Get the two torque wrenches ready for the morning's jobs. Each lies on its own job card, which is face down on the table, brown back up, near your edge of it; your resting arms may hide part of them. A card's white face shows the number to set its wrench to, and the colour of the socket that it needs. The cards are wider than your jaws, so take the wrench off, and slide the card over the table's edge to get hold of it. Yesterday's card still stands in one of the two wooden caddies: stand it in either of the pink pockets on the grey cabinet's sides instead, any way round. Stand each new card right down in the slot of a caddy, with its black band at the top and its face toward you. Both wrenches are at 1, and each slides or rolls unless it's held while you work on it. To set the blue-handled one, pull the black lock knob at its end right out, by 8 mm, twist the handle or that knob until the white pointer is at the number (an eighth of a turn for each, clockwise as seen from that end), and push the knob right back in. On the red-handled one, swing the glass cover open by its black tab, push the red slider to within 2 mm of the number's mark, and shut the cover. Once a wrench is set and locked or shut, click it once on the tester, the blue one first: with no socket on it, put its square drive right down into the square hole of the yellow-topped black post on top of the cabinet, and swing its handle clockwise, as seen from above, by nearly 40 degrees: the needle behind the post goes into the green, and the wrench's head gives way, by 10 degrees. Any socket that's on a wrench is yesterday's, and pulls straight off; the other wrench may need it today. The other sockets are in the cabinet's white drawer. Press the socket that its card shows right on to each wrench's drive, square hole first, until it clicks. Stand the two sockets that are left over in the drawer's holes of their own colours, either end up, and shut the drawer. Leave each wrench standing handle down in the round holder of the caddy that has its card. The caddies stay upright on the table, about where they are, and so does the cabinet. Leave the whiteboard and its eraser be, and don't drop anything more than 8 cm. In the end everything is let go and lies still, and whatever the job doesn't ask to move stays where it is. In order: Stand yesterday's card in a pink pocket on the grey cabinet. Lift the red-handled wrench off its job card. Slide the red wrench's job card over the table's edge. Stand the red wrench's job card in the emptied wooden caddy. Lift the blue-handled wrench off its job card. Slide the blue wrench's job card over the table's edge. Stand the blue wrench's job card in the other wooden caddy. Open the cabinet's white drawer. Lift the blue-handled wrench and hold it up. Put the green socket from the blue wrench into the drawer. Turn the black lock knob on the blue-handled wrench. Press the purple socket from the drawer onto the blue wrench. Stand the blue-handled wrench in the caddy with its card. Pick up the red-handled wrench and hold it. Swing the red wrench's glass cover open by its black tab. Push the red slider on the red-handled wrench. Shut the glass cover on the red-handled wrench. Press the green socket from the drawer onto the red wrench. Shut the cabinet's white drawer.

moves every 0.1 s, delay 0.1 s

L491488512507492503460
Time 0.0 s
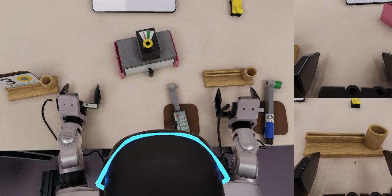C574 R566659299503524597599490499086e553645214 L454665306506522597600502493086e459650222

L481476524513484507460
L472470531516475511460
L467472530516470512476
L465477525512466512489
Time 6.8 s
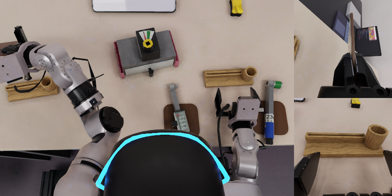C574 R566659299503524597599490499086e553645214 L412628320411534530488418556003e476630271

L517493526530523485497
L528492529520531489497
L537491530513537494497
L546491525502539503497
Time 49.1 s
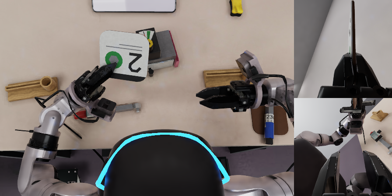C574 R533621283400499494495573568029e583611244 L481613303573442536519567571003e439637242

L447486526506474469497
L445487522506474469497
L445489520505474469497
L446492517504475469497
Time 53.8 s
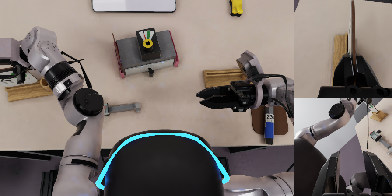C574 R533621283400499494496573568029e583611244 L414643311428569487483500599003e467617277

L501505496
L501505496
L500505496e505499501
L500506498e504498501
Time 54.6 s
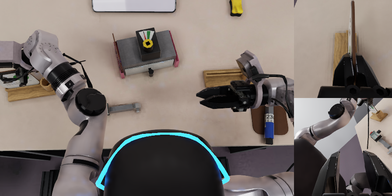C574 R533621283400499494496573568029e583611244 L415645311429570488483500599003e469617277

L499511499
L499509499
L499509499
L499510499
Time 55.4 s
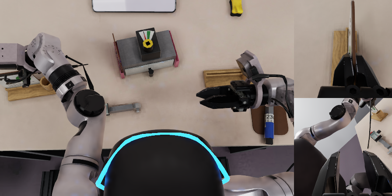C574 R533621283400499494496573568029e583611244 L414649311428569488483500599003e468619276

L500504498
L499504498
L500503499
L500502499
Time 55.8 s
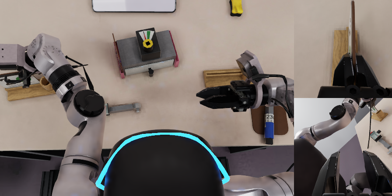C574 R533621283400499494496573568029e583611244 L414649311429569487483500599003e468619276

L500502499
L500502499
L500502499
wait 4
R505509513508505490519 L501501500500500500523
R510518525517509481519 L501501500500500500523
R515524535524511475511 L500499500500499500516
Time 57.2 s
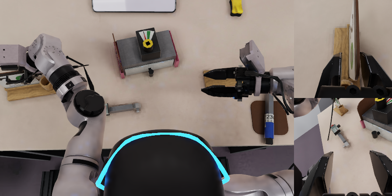C574 R539629297407534515529540587048e583610246 L416649311430570487483501598024e469618276

R527519536527506470500 L520474502
R528517534527503469500 L511482500
R528514532526500469500 L504490499
R528512530525497468500 L499495499
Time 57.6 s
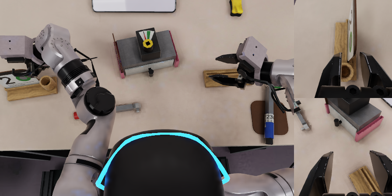C574 R548634308424555535540498591048e582609247 L422643312430570488483500598024e474616277

R527512527525496468500 L499496500
R526511524524494467500 L499496501
R524509521523491467500 L499496501
R523507518521489466500 L500497501e504494501
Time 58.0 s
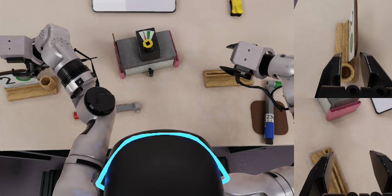C574 R556638317446567550527458586048e582609248 L422643312430570487482501598024e474616277

R522506516519487466500 L500498500e505494501
R521506513517485466500
R521505511516483466500 L500502499
R520505507514481466500
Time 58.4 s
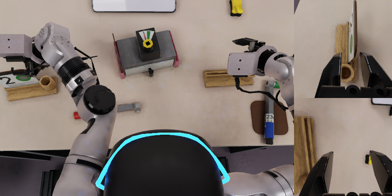C574 R563640322464572559492434575048e582609249 L422642312429569487482501598024e475614278

R518506504512479466500
R517507500509477467500
R518508498506476467500
R520509493502475468500
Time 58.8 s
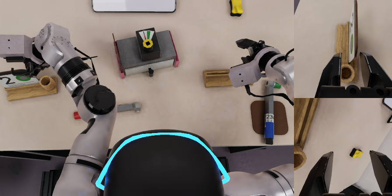C574 R568642323477574563448436557048e582607250 L422642312429569486482501598024e475614278

R521510488499474468500
R524512479493474470500
R526513473488474472500
R532516461481477476500
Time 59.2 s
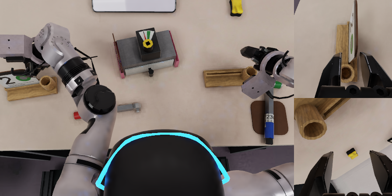C574 R575644319486581557414462534048e581603251 L422642312429569487482501598024e475614278

R537519451475480478500
R535519449474488483500
R530517452475493487500
R525514456478497491500
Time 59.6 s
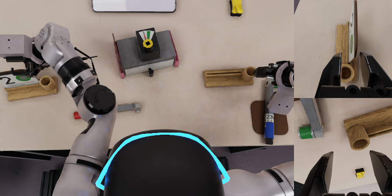C574 R585648306497594533402490519048e581599251 L422642312429569487482501598024e475614278

R524512459479499492500
R516508474486500495500 Le503496501
R510505487493500497500 Le503496501
R504503495
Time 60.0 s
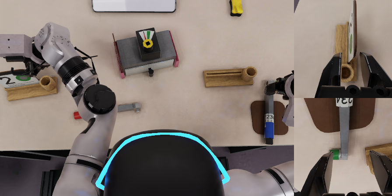C574 R591651295504599514402502517048e581598251 L422642312429570487482500598024e475614278

R502502498 L499502500
R502501499
R502501499
hold
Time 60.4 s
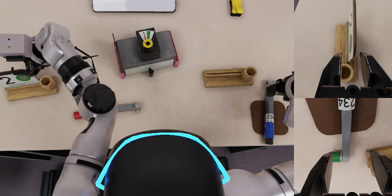C574 R592651295504599513402502517048e581598252 L422642313429569487482500598024e475613278

hold
hold
hold
hold
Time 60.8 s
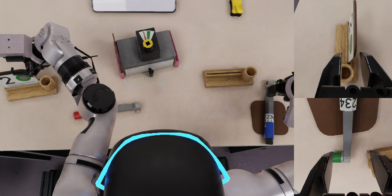C574 R592651295505599512402503517048e581598252 L422642312429569487482501598024e475613278

R502511500500501500486
R504521501500503500486
R505525501500503500492
R504521503
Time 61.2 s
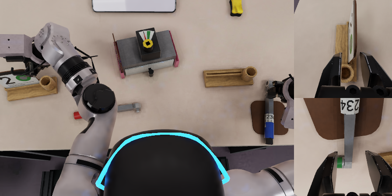C574 R593656295505599512402503518036e581600252 L422642312429569487482501598024e475613278

R503517502
R502517502
R503510500
R502505500
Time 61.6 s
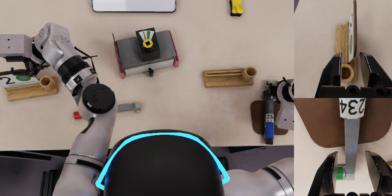C574 R593662296505599512402502519035e580603254 L422642312429569487482501598024e475613278

R502501499
R502501498
R501501498499500500465
R501501498499500500465
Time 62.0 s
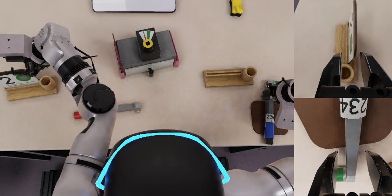C574 R593663296505599513402502520028e580604254 L422642312429569487482501598024e475613278

R501500499499500500479
R501500499500500500488
R500500499500500500487
R500500500500500500487
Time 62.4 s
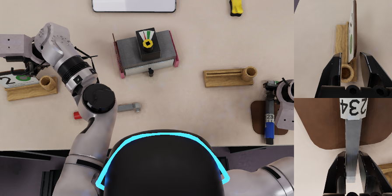C574 R594663296505599512402502519014e580604254 L422642312429569487482501598024e475613278

hold
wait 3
R499491500
R499482500
R500476500
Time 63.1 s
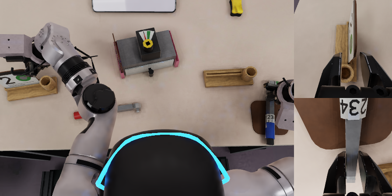C574 R594661295505599512402503520014e580603254 L422642312429569487482501598024e475613278

R499475501
R493475510509503505490
R489475520517507510490
R477474530524510517490
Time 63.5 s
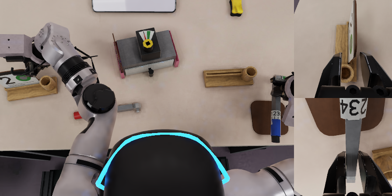C574 R594653296503599516403500523014e580599253 L422642312429569487482501598024e475613278

R469472537526510521490
R462474536524511524490
R457476537522512527490
R454479535518515529490
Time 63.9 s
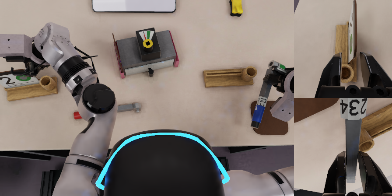C574 R585648305485591540410471533014e582598248 L422642312429569487482501598024e475613278

R454481534514517531490
R454482532509520533490
R456483530506522534490
R459484527500525533490
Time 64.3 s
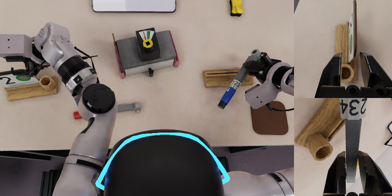C574 R571645313466577555434439545014e583601247 L422642312429569487482501598024e475613278

R461486524495525532490
R463488518490525528490
R465490513486523525490
R467491506483520518490
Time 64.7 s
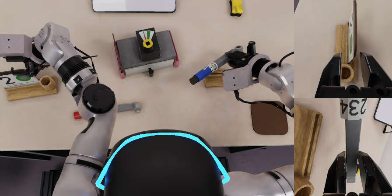C574 R558644320460570559474429566014e582605249 L422642312429569487482501598024e475613278

R467493501481517514490
R469494493480514507490
R471498486479511502490
R474504477478507494490
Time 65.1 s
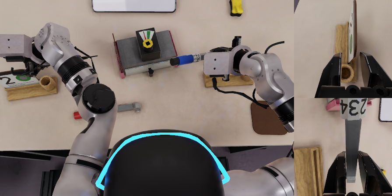C574 R546642320461578550497445584014e579607255 L422642312429569487482501598024e475613278

R475508470477505489490
R478518461477500482490
R483527455477496476490
R490531455480492474490
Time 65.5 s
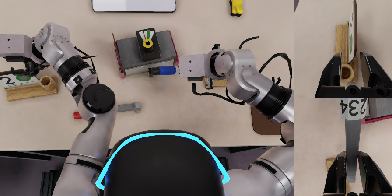C574 R536645309475594525493472596014e573605264 L422642312429569487482501598024e475613278

R495530458483490474490
R500525467488491477490
R501520474491490480490
R502517483495493486490
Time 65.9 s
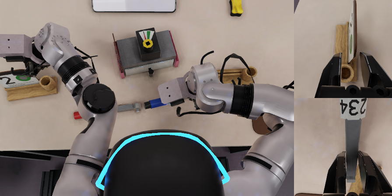C574 R533655296503600504476497597014e565605272 L422642312429569487482501598024e475613278

R501517488497494490490
R500516495499497495490
R499517499501498498490
R499510503
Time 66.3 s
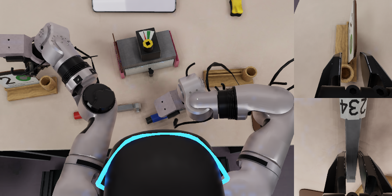C574 R533662291515599498470506595014e561607274 L422642312429569487482501598024e475613278

R498503504e497498502
R497500504e497496502
R497500501
R498500500
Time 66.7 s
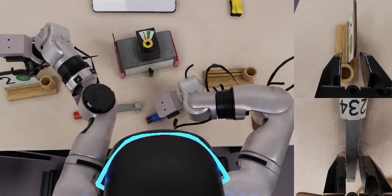C574 R533664292515599500470504595014e560607275 L422642312429569487482501598024e475613278

R498500500
R498500500
R498500500
R498500501500499500523
R498500501500499500523
R499500500500500500518
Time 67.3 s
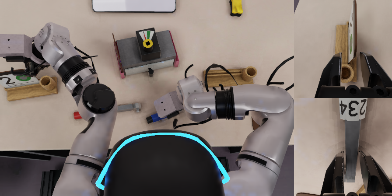C574 R533664291515599500470505595025e560607275 L422642312429569487482501598024e475613278

hold
hold
hold
hold
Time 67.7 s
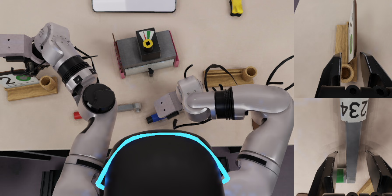C574 R533664291515599500470505595035e560607275 L422642312429569487482501598024e475613278

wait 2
R499490500
R498480500
R498473499
R498473497
R508480513507494500465
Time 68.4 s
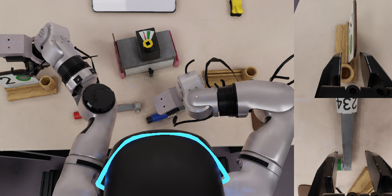C574 R532657292515599501470503595035e561603275 L422642312429569487482501598024e475613278

R517486530516489500465
R534498535517486499479
R544508529512486497500e529493474
R555514514501497502500e529495469
